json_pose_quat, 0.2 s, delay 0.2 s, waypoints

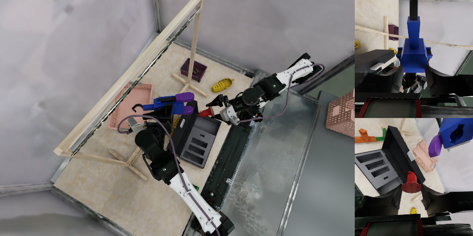R 196 -102 258, 67 59 -45, 73 -44 52, 57. L 344 13 360, 40 -88 -26, 14 -22 97, 62. Camera 206 209 1007, 14 -27 -95, -89 -46 0
{"right": {"position": [0.196, -0.102, 0.258], "rotation": [0.025, -0.668, -0.528, -0.524], "gripper": 0.057}, "left": {"position": [0.344, 0.013, 0.360], "rotation": [0.597, 0.773, 0.181, 0.117], "gripper": 0.062}}

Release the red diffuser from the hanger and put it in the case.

{"right": {"position": [0.191, -0.101, 0.174], "rotation": [0.028, -0.607, -0.755, -0.246], "gripper": 0.016}, "left": {"position": [0.344, 0.013, 0.361], "rotation": [0.598, 0.772, 0.179, 0.117], "gripper": 0.022}}
